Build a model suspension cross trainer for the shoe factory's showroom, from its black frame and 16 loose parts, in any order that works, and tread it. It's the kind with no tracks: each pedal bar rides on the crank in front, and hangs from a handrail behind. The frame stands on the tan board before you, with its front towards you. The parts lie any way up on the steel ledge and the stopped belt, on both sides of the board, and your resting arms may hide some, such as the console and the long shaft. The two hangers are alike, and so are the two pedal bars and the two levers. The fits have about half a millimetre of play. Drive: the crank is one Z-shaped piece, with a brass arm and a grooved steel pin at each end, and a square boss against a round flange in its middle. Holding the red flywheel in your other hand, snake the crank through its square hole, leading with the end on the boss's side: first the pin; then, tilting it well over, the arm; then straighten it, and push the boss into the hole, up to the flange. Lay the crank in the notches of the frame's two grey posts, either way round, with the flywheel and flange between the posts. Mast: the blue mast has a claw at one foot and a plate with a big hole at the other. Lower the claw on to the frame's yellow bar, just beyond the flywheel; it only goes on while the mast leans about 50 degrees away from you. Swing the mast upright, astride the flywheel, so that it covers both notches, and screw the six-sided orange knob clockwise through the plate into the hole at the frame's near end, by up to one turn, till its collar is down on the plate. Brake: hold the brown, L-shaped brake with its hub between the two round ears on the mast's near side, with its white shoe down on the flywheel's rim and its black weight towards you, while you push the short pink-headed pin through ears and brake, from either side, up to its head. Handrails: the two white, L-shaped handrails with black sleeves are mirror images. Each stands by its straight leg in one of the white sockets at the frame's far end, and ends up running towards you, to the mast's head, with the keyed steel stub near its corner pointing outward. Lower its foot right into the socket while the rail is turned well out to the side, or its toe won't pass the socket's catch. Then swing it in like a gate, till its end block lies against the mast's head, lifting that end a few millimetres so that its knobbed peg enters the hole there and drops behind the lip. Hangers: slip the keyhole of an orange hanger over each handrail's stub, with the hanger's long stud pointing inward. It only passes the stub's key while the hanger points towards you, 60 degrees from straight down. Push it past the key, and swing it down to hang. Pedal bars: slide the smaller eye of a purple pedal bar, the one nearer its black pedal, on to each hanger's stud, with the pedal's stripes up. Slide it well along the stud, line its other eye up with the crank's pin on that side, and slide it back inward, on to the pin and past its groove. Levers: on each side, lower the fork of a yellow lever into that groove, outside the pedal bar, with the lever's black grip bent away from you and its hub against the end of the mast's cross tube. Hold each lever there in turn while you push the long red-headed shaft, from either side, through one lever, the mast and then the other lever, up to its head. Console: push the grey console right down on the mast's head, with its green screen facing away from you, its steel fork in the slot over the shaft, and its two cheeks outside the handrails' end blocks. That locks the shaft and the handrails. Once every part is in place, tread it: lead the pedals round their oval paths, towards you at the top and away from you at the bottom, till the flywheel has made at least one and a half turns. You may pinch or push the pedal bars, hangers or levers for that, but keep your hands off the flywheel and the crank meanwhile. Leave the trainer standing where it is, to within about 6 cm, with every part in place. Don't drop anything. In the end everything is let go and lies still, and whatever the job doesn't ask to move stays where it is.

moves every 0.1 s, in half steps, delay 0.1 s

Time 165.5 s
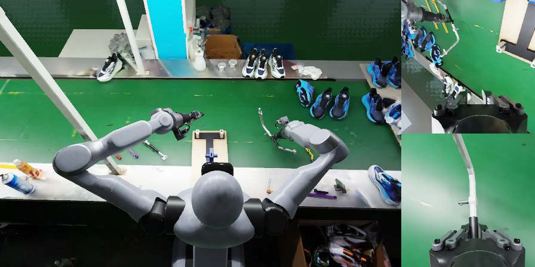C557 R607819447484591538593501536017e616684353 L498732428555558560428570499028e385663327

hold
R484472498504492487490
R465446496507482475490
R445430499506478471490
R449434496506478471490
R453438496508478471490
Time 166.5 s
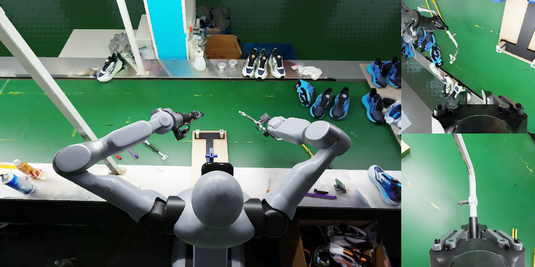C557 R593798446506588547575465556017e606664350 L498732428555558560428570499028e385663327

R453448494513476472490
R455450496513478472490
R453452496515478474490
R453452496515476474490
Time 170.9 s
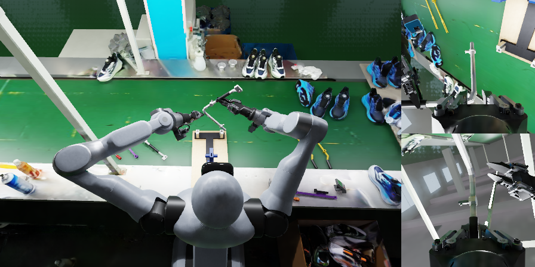C557 R510712440409481537471464411017e585656357 L498732428555558560428570499028e386663328

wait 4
L514514514
L523526525
L523532523
L516524518
L514518516502500500500
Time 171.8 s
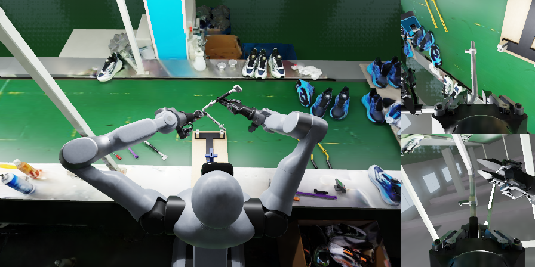C557 R510712440409481537471464411017e585656357 L502736432555558560428570499028e389661333

L514516514
L511514509
L507508505
L507508505
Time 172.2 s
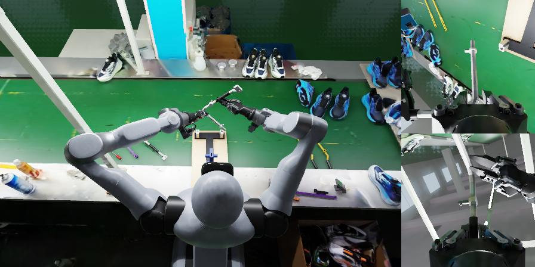C557 R510712440409481537471464411017e585656357 L504738434555557561428570499028e392661337

L507510507
L509510509
L509510509
L507508505
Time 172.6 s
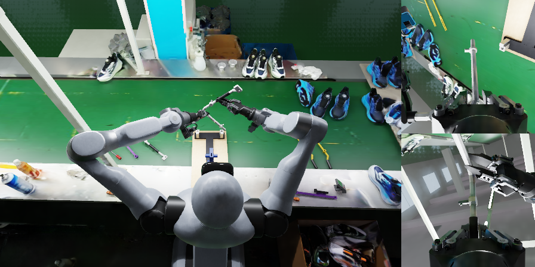C557 R510712440409481537471464411017e585656357 L506740436555557561428570499028e393661339

L502504502
hold
L500502500500500498473
L500502500500500498473
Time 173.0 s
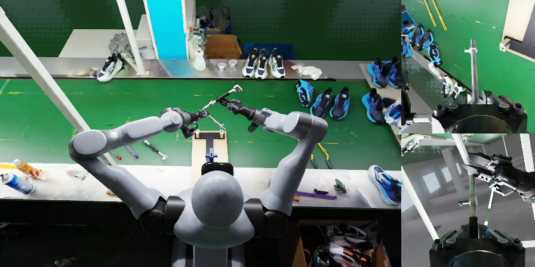C557 R510712440409481537471464411017e585656357 L506740437555557561428570499023e394661340

L500502500498500500483
L502500500500500500489
L502500500500500500489
L502500500500500500489
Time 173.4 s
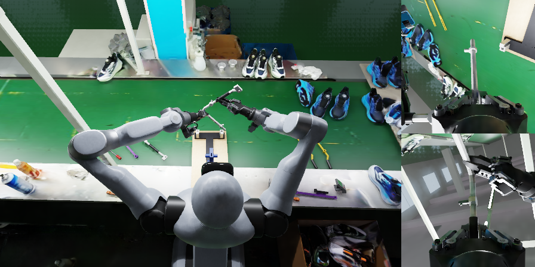C557 R510712440409481537471464411017e585656357 L506740437555557561428570499012e394661340

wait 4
R500500500500500500514
R500500500500500500513
R500500500500500500511
hold
hold
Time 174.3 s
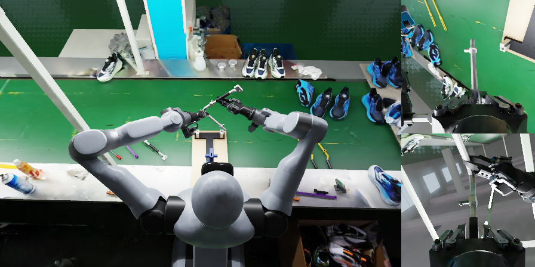C557 R510712441409481537471464411028e585656357 L506740437555557561428570499012e394661341

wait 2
R517504492
R536510485
R547512486e562514480
R537510489e568518477
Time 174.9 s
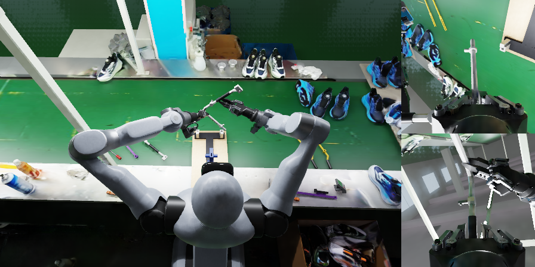C557 R513713439409480537472464411029e587656356 L506740437555557561428570499012e394661341

R530500494
R519502494
R517504494e542514483
R517504494e552518479
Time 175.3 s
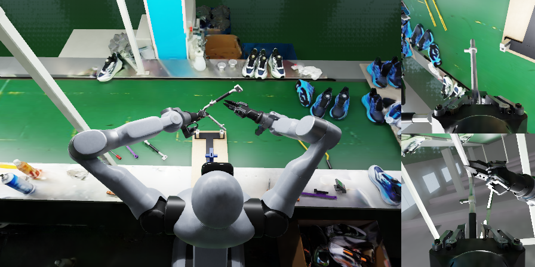C557 R519715437409481537472464411029e597659353 L506740437555557561428570499012e394661341

R518498498
R513502494
R513504494e538518483
R512506497e546522480
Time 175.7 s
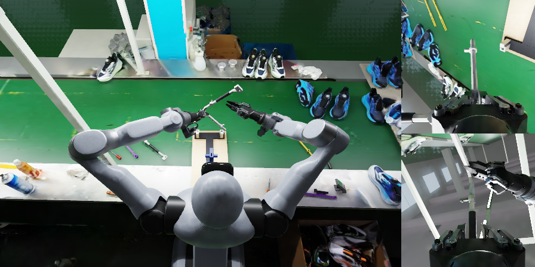C557 R522715435409481537472464411029e604661350 L506740437555557561428570499012e394661341

R508498501
hold
hold
hold
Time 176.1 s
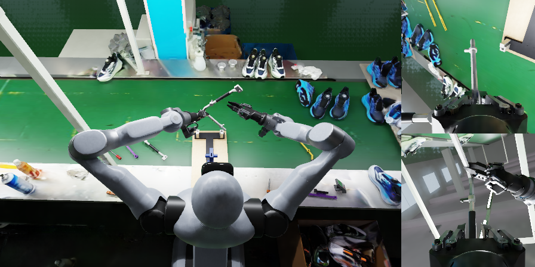C557 R524715435409480537472464411029e608663347 L506740437555557561428570499012e394661340

R508514501498498486500 L481496506513500510490
R514530500498496470500 L461492513525500521490
R521530505501496462500e493468477 L457484513529500523490
R523530505503494461500e499474474 L460478515529502523490
R525522507504496465500 L464468517531502520490
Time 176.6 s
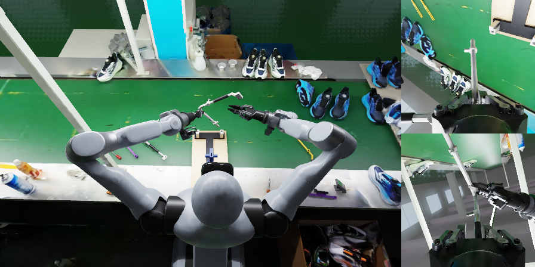C557 R526723434406501533468469410029e605658345 L499739440548553570420559510012e394659337

R523528505501496464500 L466458520533502518490
R523530503501494462500 L471450522532502516490
R525530505501494462500e474472489 L475442523534504516490
R523528505501496464500e476476489 L477438527532506514490
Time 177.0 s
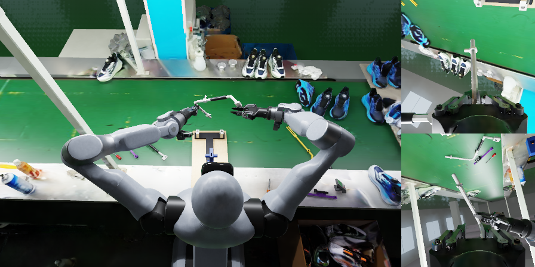C557 R531730434408527529465479409029e599652343 L492730445543540581413543525012e393657333

R519522506502496467500 L477438529530506512490
R513514504501496478500 L483456524521502509490
R515514506501498480500 L476470535515500508490
R518522502501496474500 L470472550515502510490
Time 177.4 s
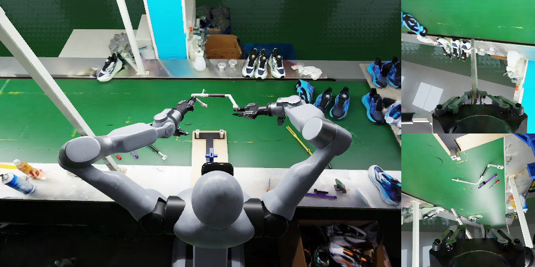C557 R535735434414545526465486407029e594647342 L488720451543528586411531535012e393656331

R514518502501496476500 L465472555515502510490
R515516504501496478500 L464502551503498508490
R517520504501496476500 L462526553495494505490
R515518506503496475500e475486495 L461534555493494505490
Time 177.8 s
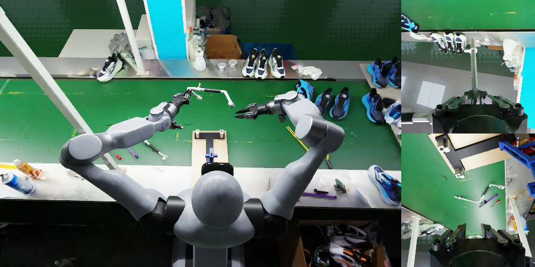C557 R538740434423559523466492406029e587644343 L482718461542526587410524537012e394656333

R511508505502498484500e495492493 L474522536494496503490
R508506503500498486500 L478526531492494501490
R510512503501498480500 L478542537488492502490
R512518502503496475500 L471550544486490502490
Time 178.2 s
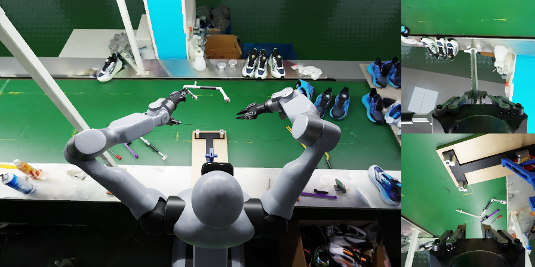C557 R540743434431569521468497405029e584642342 L476725469538532587408525531012e396657337

R510510501500498486500e499496494 L481530529492494501490
R506502501e521504493 L485532526492492501490
R501494504 L488548532486490502490
R499496504 L484560536482490502490
